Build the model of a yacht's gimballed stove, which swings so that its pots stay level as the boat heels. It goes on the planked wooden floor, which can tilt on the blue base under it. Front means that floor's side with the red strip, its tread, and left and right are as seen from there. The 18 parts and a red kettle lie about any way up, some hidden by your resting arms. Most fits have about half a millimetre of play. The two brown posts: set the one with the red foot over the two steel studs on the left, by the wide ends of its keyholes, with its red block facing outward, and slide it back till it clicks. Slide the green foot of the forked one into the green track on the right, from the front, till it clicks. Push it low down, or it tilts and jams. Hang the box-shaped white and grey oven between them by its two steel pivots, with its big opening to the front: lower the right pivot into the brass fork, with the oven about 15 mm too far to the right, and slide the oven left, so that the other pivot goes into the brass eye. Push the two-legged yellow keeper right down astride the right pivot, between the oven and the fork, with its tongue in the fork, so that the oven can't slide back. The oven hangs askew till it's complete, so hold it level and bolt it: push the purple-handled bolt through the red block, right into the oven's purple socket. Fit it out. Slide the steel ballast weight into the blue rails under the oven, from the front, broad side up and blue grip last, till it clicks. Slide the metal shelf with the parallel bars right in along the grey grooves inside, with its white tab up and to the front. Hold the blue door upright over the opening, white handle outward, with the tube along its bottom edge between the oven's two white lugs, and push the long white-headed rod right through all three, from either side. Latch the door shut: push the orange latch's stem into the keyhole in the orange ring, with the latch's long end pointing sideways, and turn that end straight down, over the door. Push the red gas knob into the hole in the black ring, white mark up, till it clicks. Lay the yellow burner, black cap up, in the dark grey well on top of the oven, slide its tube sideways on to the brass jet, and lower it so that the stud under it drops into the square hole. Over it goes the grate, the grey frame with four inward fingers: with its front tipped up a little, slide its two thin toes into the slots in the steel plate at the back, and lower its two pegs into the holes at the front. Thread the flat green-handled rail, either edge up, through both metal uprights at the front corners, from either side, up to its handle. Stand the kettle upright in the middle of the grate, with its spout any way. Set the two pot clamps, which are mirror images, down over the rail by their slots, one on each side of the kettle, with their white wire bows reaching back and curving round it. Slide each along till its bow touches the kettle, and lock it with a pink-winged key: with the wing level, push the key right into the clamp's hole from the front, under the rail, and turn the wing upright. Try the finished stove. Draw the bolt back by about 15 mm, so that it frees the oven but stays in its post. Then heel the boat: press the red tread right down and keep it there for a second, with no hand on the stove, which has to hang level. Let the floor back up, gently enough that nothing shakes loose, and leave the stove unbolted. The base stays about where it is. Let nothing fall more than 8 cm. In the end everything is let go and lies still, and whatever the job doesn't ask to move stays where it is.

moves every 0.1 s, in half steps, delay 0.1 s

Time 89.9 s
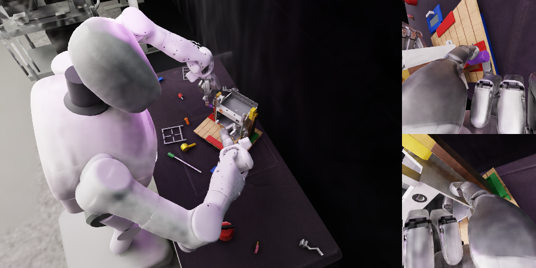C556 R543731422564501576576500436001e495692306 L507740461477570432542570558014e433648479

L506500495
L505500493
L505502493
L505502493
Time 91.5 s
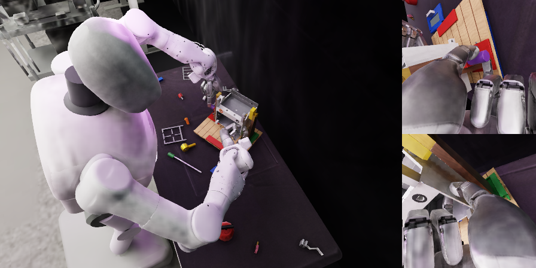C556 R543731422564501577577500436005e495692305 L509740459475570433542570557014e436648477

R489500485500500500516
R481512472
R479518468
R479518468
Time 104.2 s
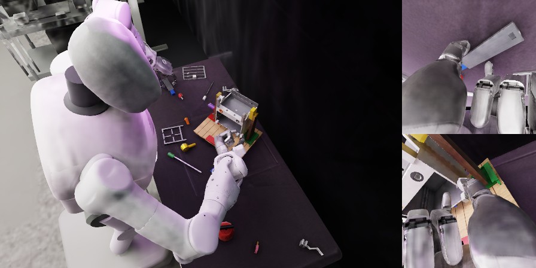C556 R537734416564501577577500436022e493692298 L452758514503600497589499545042e416639486

L500456502e464460501
L500456502e460460502
L502474502
L502492500
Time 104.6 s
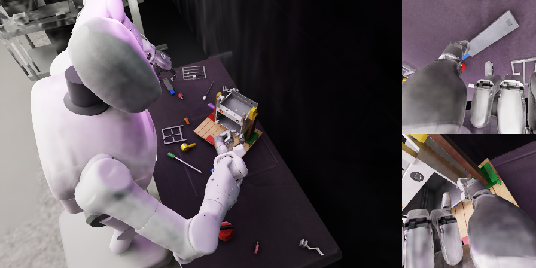C556 R537734416564501577577500436022e493692298 L452750514503600497590499545042e411632486

hold
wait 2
L504500498509500505500
L505500493515500509500
L510498483529500513500
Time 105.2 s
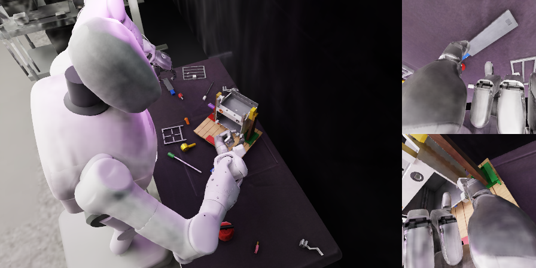C556 R538734416564501577577500436022e493692298 L452749513500600501589499545042e414630484

L512500477540500520500
L516500476542502522500e578478452
L516500474544500522500e572490451
L516500474544500522500
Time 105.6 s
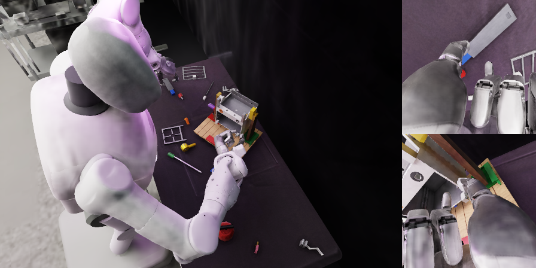C556 R538734416564501577577500436022e493692298 L455750509486594530589499545042e430626475

L514502475543502524500
L510502481532500517500
L507500485521500510500e580524416
L503500492509500505500
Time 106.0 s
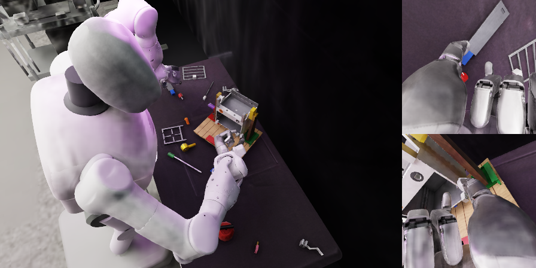C556 R538734416564501577577500436023e493692298 L457750505474580553589499545042e446627463

L504500496
hold
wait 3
L497520508
L493538515
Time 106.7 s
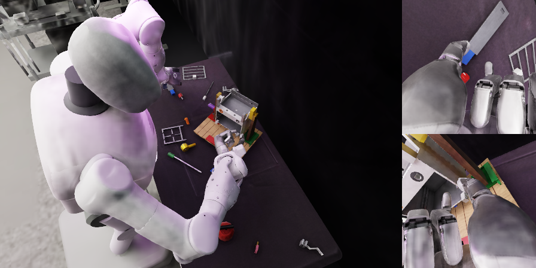C556 R538734416564501577577500436023e493692298 L457750504473579555589499545042e451630457

L491542515500500500493e516550496
L493538513500502500493e517548490
L495528509
L495518507
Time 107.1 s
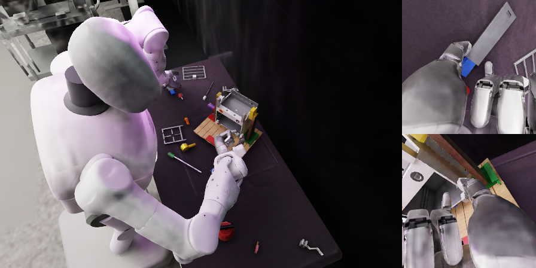C556 R538734416564501577577500436023e493692298 L456758507473579555590499545038e454638457

L498510502
Le505506493
Le505504491
hold
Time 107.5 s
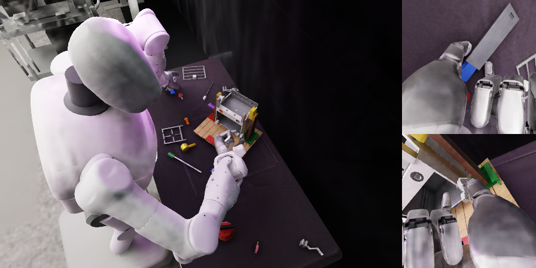C556 R538734416564501577577500436023e493692298 L455760508473579555589499545038e454641457

hold
L500500500500500498479
L500500500500500500479
L500500500500500500491
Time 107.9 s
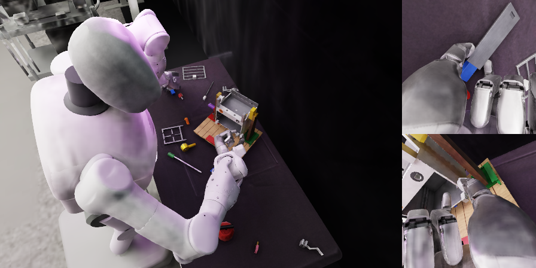C556 R538734416564501577577500436023e493692298 L455760508473579555590499544028e454641457

L500500500500500500491
L500500500500500500491
L500494500
L500490500
L500480502
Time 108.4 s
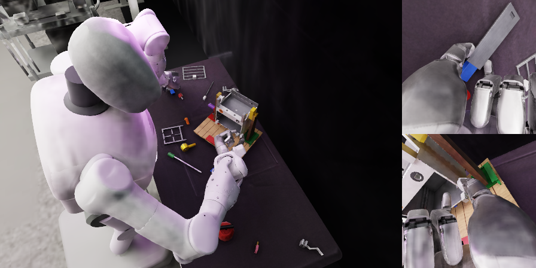C556 R538734416564501577577500436023e493692298 L455759508473579555590499545028e454640457

L500474500
L502464500e504472483
L502458500e504466482
L502474502
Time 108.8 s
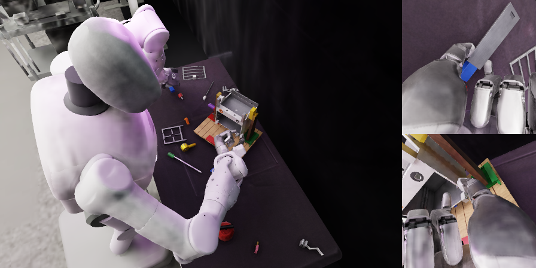C556 R538734416564501577577500436023e493692298 L455753508473579555590500545028e454636455

L502494502
hold
hold
R497498494499496490507 L502500482498506500490
R493494491498492480507 L505500463494514503490
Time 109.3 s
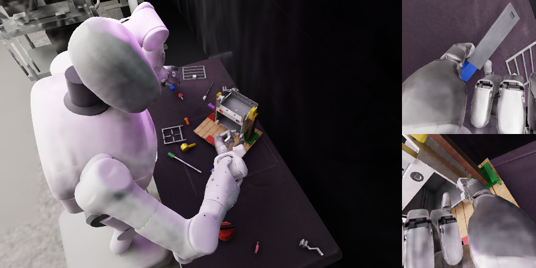C556 R537734416564500577577498436024e493692298 L455751507474579555590500544028e455633453

R488488481499484464519 L509500429489530507490
R485484471499476452516 L513498402485540511490
R485484469499476448521 L514498394485544511490e502470478
R485484469497476446515 L514500392485544509490e493466493
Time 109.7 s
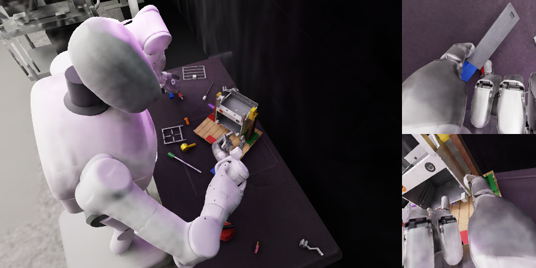C556 R535731411550484585581474447046e493688294 L457751491481583553597509521028e458631446

R487486471497476446508 L514496396485542509490
R491486473499476448500 L514496396483544510490
R496490476499476448500 L520484398486544505490e491462487
R502494478497476446500 L527470401490544501490e478448498
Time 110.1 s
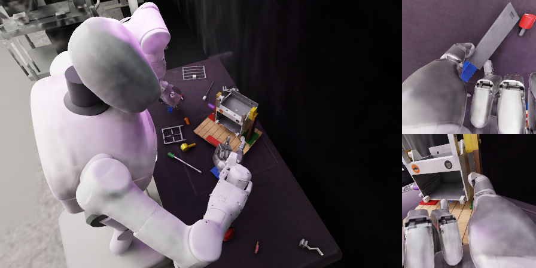C556 R532728406524470592572442462056e495684291 L460751468492588547598516487028e457624441

R506498481497476446500 L538450416495540492490
R511502485499476448500 L541438426497538488490
R517506488499476448500e522474522 L546428437500536482490
R521508490497476448500e525470530 L549420445502532480490e431430539
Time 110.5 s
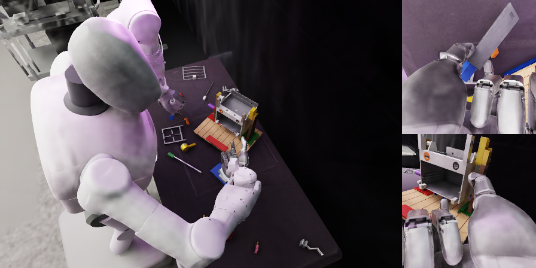C556 R534728402494468594548416475056e497680292 L467740450511589544590510457028e451612440

R525508494497476446505 L553418447502528478490
R528512495499476446505 L553422445502530478490
R528514497499474448508 L562446438504526480490e467474511
R528514497497474448506e520482544 L570466431506522481490e482498526
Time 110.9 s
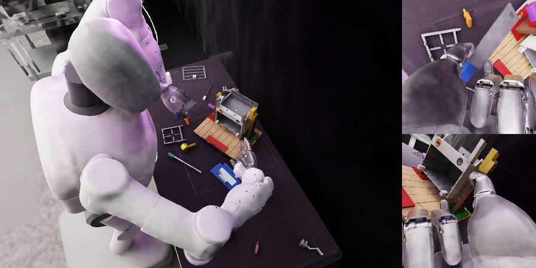C556 R539730400465478591515403482061e501676298 L479724438534585540579498439028e442601441

R522508498498482460506e517478534 L572502431507512487490
R514504499499488474500 L572532431507504493490
R504504500501494488500 L568552433508500497490e557572507
L564560438506498499490e554584519
